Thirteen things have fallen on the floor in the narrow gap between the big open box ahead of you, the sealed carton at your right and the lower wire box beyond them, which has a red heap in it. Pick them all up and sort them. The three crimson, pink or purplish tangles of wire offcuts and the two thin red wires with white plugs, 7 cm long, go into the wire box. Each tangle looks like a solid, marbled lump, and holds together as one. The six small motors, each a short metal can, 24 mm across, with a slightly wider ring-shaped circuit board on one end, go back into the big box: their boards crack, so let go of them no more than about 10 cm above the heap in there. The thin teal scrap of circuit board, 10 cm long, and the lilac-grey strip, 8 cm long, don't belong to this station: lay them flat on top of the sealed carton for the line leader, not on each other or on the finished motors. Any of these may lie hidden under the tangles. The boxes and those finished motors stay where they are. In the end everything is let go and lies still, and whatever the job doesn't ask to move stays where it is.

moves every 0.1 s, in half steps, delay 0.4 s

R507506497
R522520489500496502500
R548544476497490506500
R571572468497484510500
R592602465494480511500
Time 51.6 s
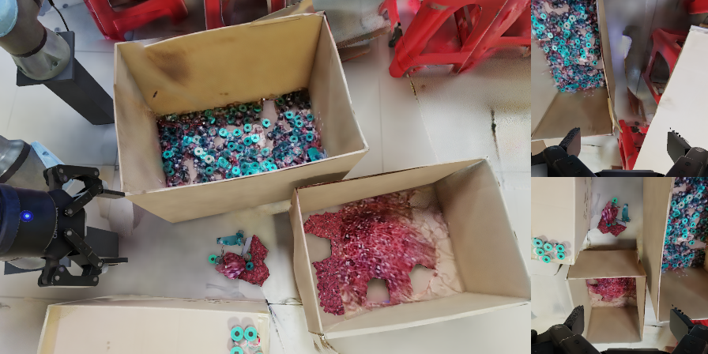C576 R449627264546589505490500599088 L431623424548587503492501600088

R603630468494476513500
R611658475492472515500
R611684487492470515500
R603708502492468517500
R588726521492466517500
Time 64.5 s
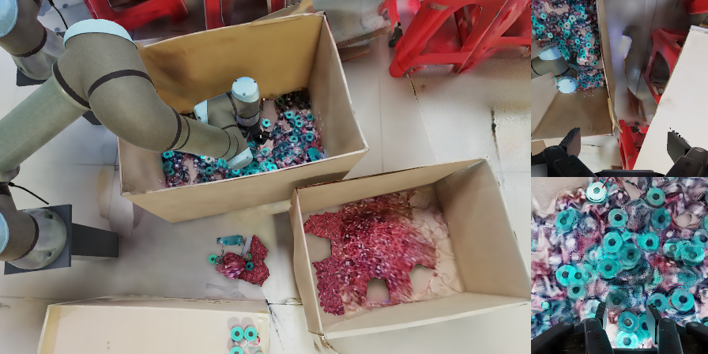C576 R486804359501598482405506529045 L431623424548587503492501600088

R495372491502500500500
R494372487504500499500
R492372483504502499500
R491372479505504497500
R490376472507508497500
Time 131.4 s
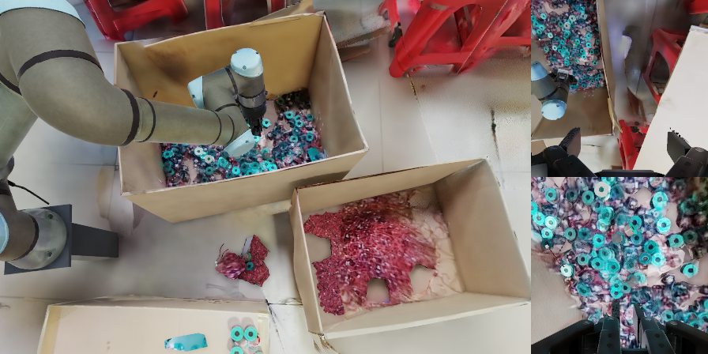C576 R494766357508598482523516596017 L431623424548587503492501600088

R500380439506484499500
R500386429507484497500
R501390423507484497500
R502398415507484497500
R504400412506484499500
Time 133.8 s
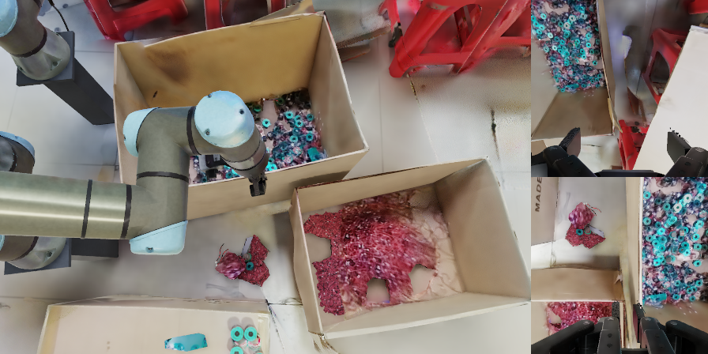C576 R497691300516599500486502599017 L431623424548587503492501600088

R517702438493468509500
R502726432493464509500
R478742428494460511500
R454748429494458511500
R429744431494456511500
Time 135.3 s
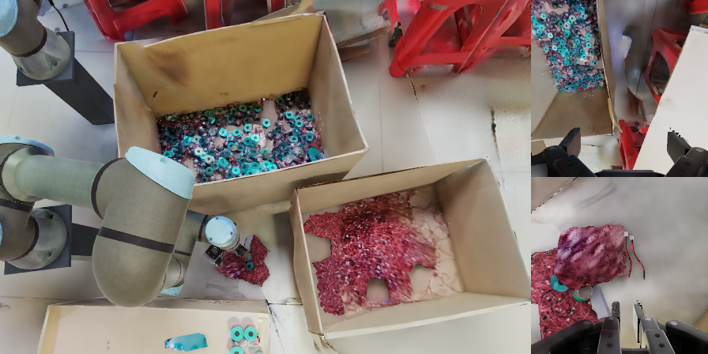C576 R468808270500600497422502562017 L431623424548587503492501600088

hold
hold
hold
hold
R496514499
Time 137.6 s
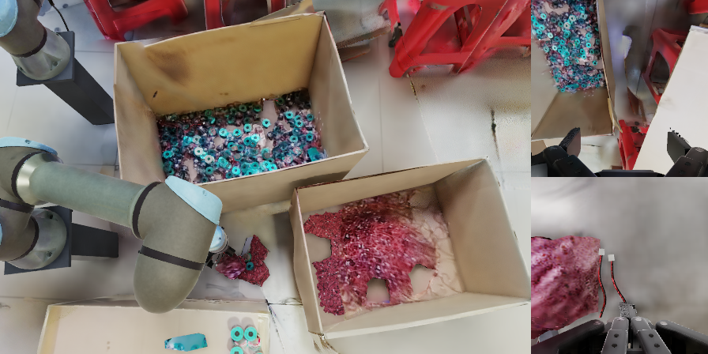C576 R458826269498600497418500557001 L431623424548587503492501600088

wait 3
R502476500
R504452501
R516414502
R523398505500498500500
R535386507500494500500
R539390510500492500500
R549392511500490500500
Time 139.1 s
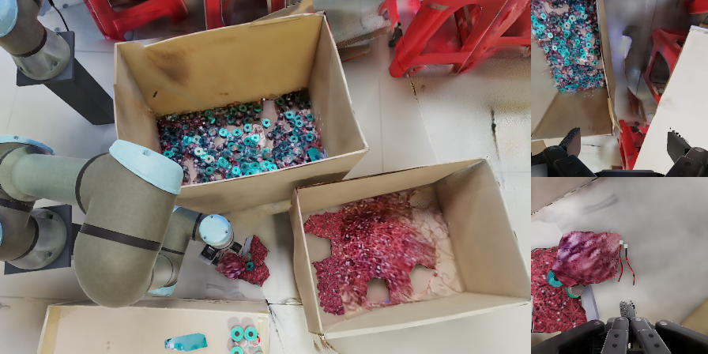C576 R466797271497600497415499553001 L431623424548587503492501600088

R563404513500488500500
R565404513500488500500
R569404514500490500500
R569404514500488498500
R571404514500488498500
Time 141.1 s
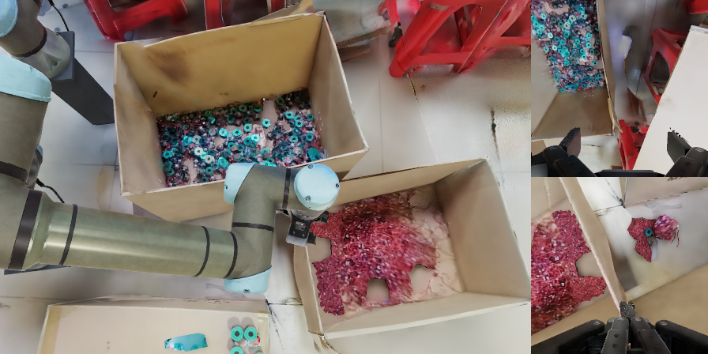C576 R519722281499600497404499527001 L431623424548587503492501600088

R502490500500500500514
R502494500
hold
hold
hold
hold
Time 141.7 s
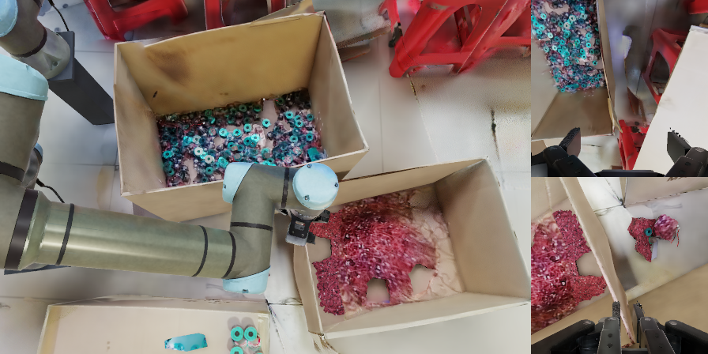C576 R519721281499600498404500527016 L431623424548587503492501600088

R492514499
R475542494498506500500
R445580490498514498500
R417610484500520498500
R395622485500524498500
R383618487500524500500
R382602493500524500500
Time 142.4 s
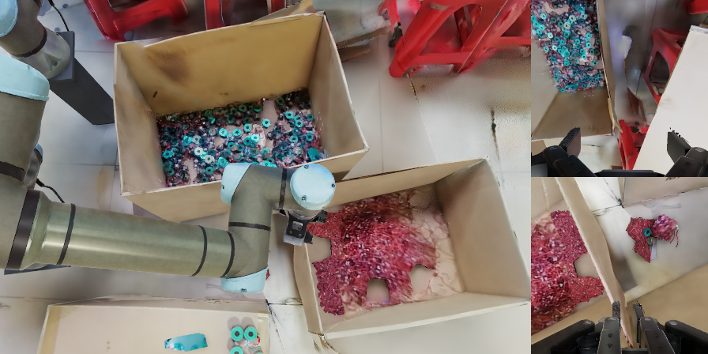C576 R517725281499600497404500528016 L431623424548587503492501600088

R398578496500518500500
R432548498500512500500
R468520497
R492504497
hold
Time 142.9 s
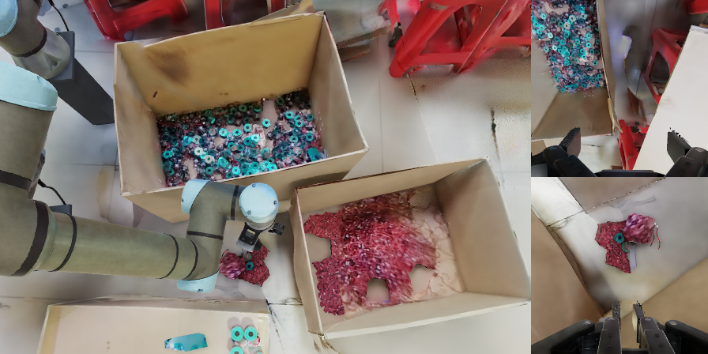C576 R493750278499600497410501545016 L431623424548587503492501600088

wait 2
R501510496
R495542489500502500500
R486586482500504500500
R473628474500506500500
R460654472502506500500
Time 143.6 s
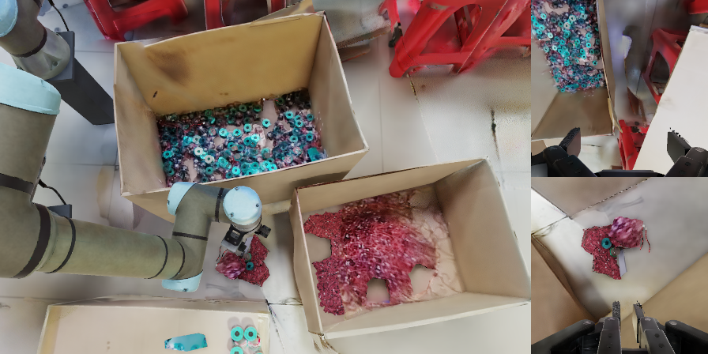C576 R486755278499600497412501548016 L431623424548587503492501600088

R441668472502506500500
R427670475502508500500
R414662480500508500500
R409644487500508500500
R412618494
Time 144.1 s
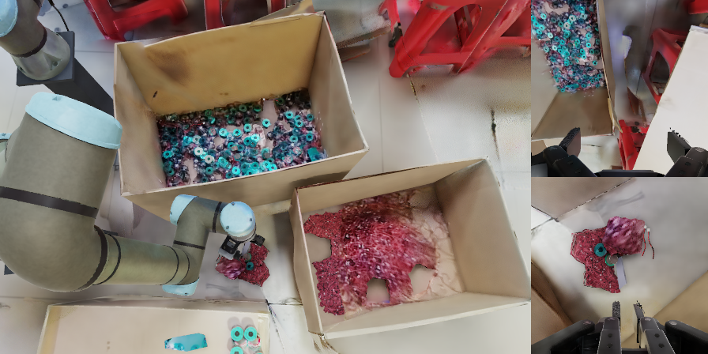C576 R481778273499600497414501551016 L431623424548587503492501600088

R426586498500504500500
R452552499
R478522501
R494506499
hold
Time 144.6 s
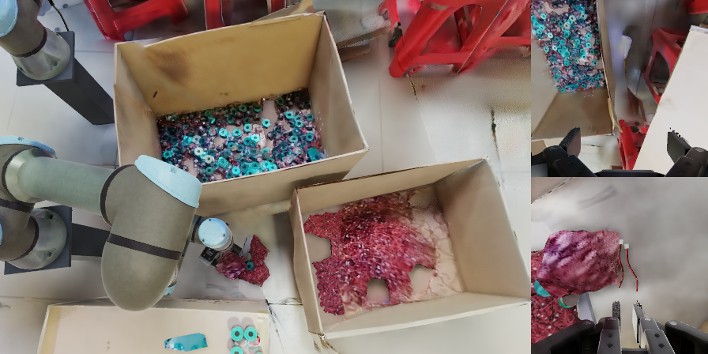C576 R463811270500600497417501556016 L431623424548587503492501600088

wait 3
R500510500
R500518500
R502524500
R502520500
R502518500
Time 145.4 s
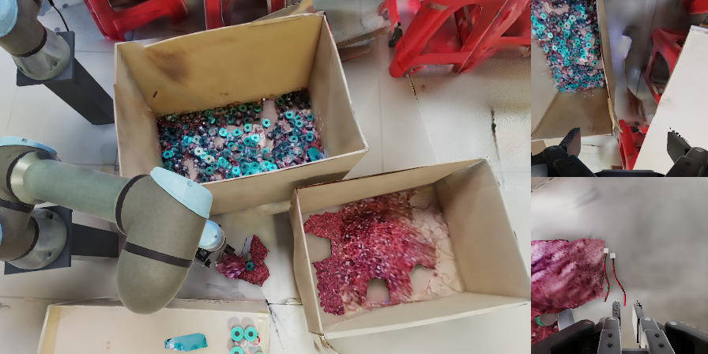C576 R458815270500600497417501556016 L431623424548587503492501600088

R500516500
R500516498
R500514498
R502512498
R502510500
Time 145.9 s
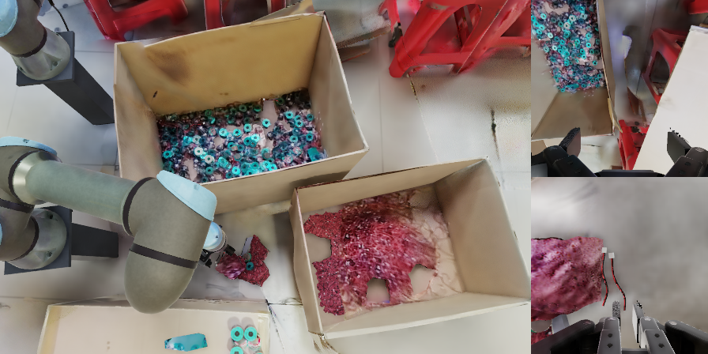C576 R458820270500600498417501556016 L431623424548587503492501600088

R502508500
R502508500
R502506500
R502508500
R500506500
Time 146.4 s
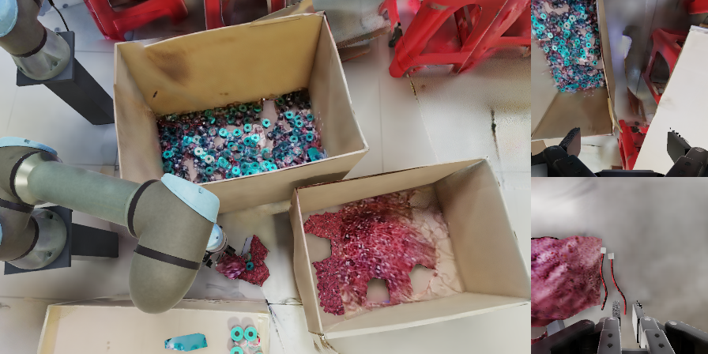C576 R458823269500600498417501556016 L431623424548587503492501600088

R500506500
R502506500
R502506500
R502506500
R500506500
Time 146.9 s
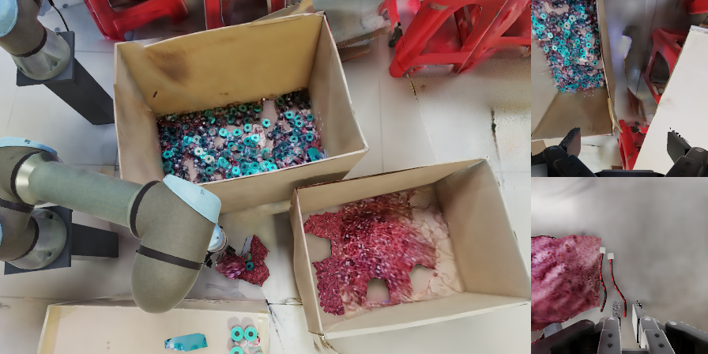C576 R458824269500600498417501556016 L431623424548587503492501600088

R502506500
R502506500
R502504500
R500506500
R502504500
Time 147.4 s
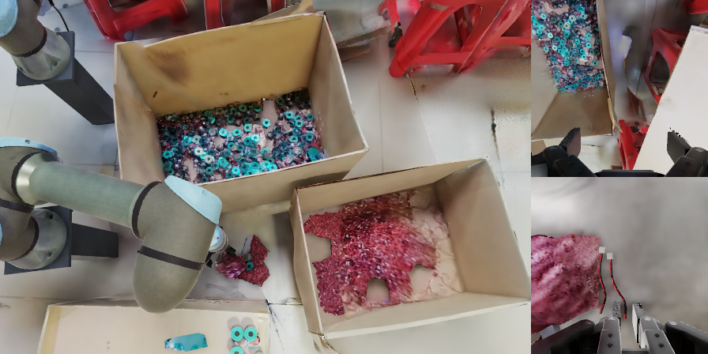C576 R458826269500600498417501556016 L431623424548587503492501600088

R502504500
hold
hold
hold
hold
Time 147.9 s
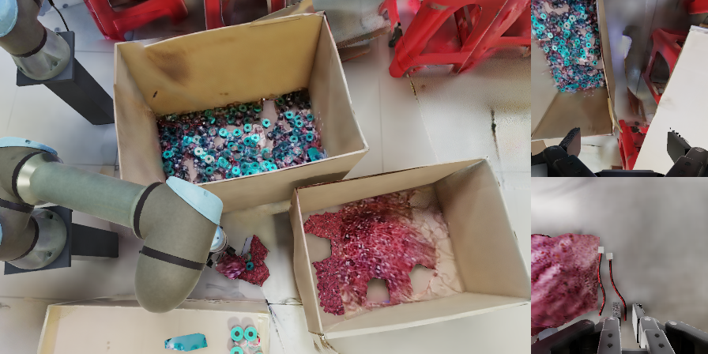C576 R458827269500600498417501556016 L431623424548587503492501600088

hold
hold
R500500500500500500485
R500500500500500500485
R500500500500500500486
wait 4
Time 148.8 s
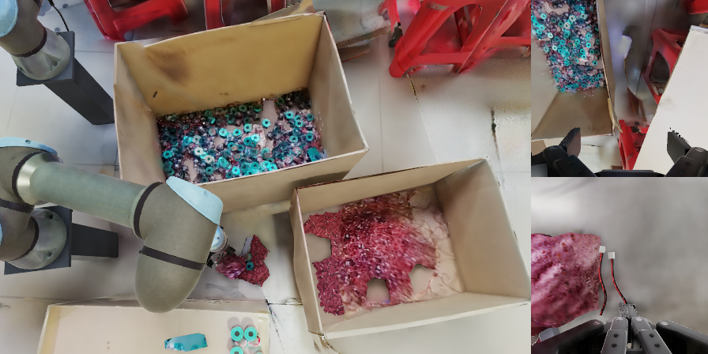C576 R458827269500600497417501556002 L431623424548587503492501600088

hold
hold
hold
R500480500
R500460500
R500462500
R502482498
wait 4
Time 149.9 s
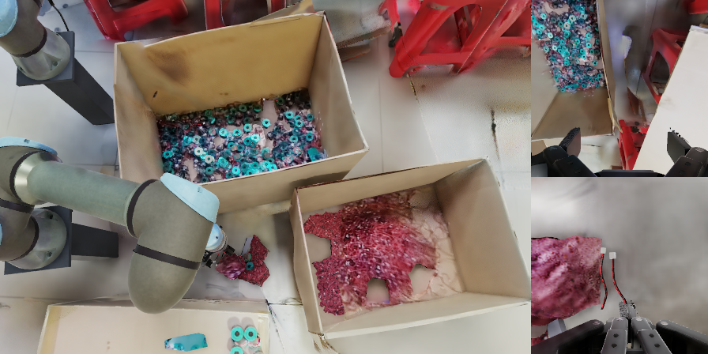C576 R458822269499600498417501556002 L431623424548587503492501600088

hold
R502476500
R504452501
R514416502
R524398503
R538384505
R544386506
R551392507
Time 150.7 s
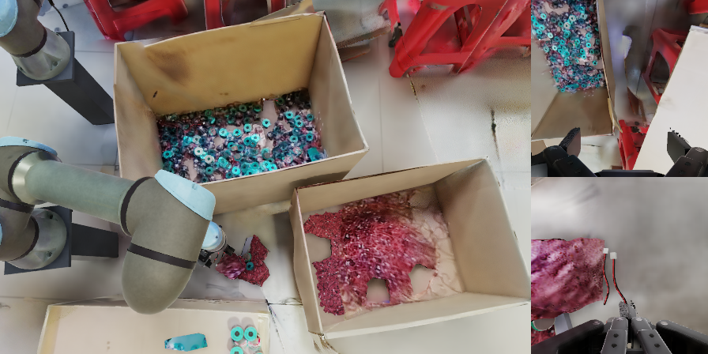C576 R459816269500600498417501556002 L431623424548587503492501600088

R553396508
R560402506
R562404505
R566408505
R566408505
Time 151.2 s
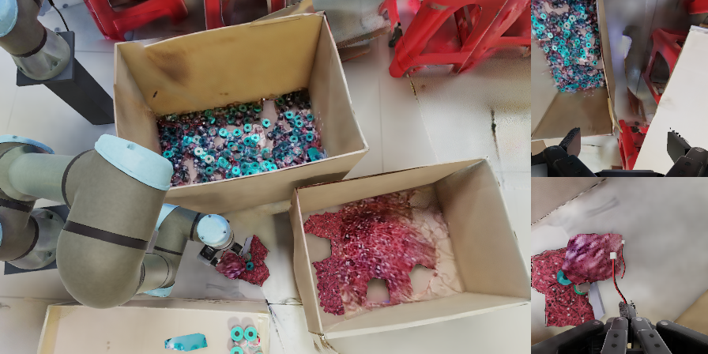C576 R468792270499600498417501556002 L431623424548587503492501600088

R568410504500496500499
R570408502500492500499
R575408500500482500499
R577406501500476500499
R579406497500470500499
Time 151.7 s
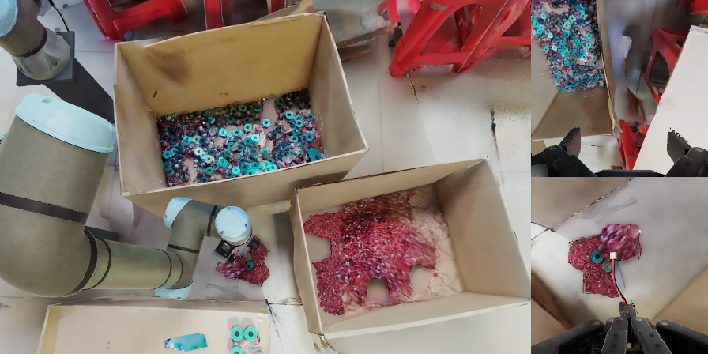C576 R482770272499600498417501556002 L431623424548587503492501600088

R579406497500468500499
R582404493500466500499
R582402493500466500499
R585402488500466500499
R585402486500466500499
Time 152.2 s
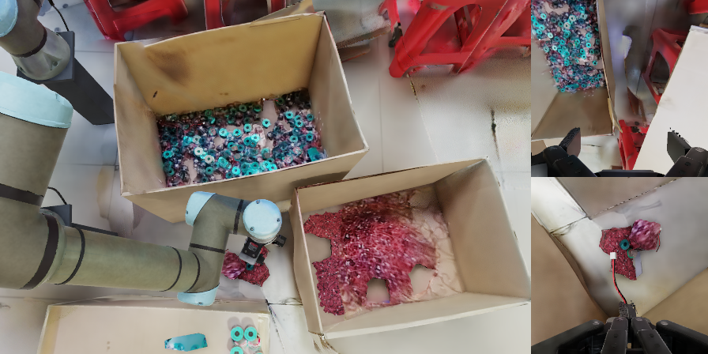C576 R499750271499600498409500542002 L431623424548587503492501600088

R583404482500470500499
R579408481500474502499
R548446487500484502499
R521480493500492500499
R498504500
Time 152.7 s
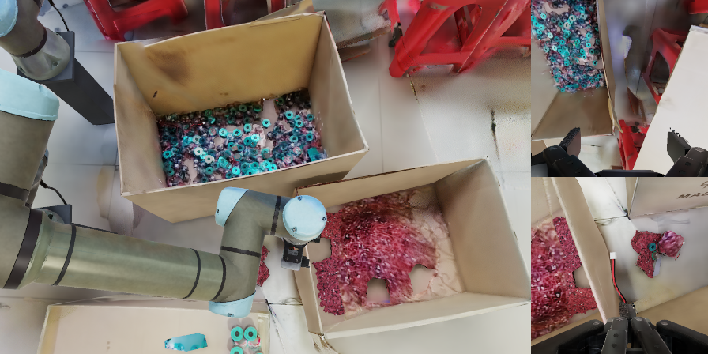C576 R517727268500600497401500517002 L431623424548587503492501600088

hold
hold
hold
hold
R508504499
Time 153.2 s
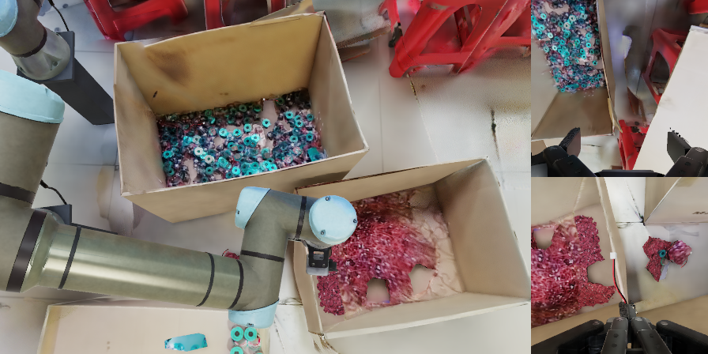C576 R525718266500600497400500507002 L431623424548587503492501600088

R530520500502498500499
R564544501502496500499
R594576505504492501499
R614602508504488501499
R626628512504486501499
R627652516504486501499
R620672521504486501499
R605688527506484501499
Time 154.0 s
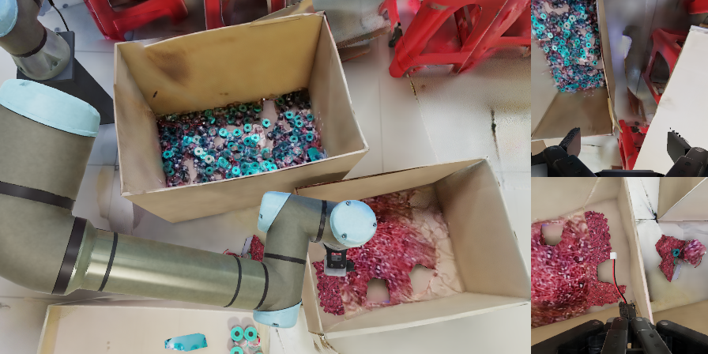C576 R538726267500600499400500504002 L431623424548587503492501600088

R588694533504484501499
R566696536504484501499
R545686537504486501499
R525670534504488501499
R512644530504490501499
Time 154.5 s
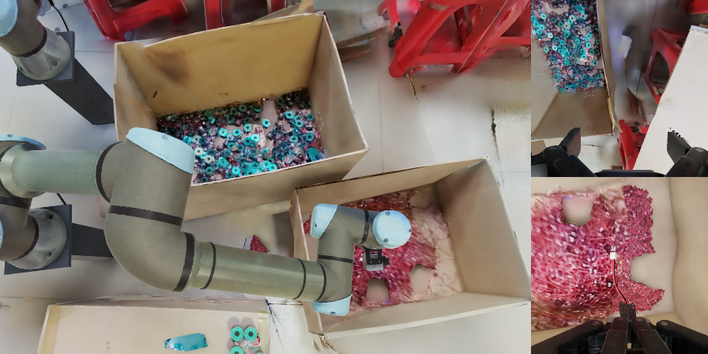C576 R565762270501600502400501493002 L431623424548587503492501600088

R501612524502492500499
R496572516502494500499
R497534510
R497512504
R498506502
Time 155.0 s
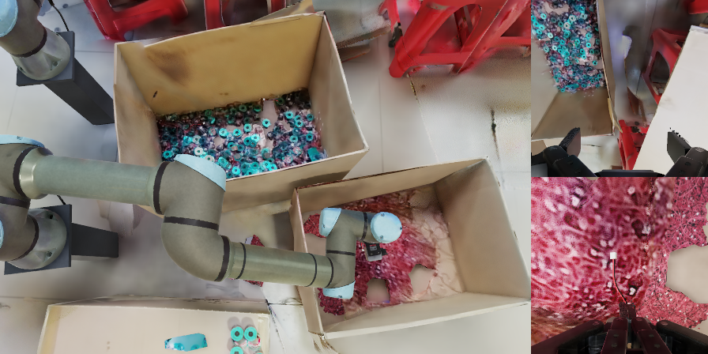C576 R574799278500600505401501483002 L431623424548587503492501600088

R496506501
hold
hold
R500502502500500500524
R500502502500500500524
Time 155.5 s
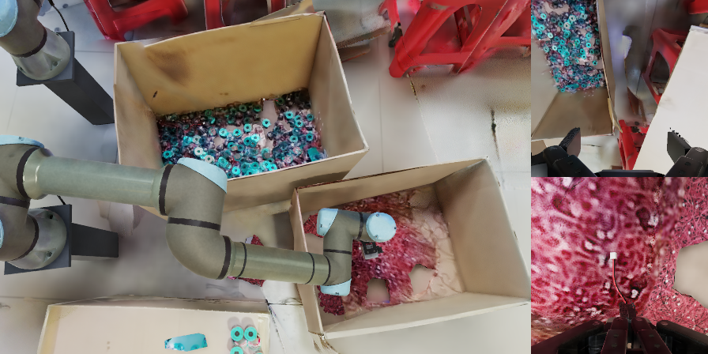C576 R574805279500600506402501481002 L431623424548587503492501600088

R498502502500500500523
R498502500500500500509
hold
R504494499
R502496498
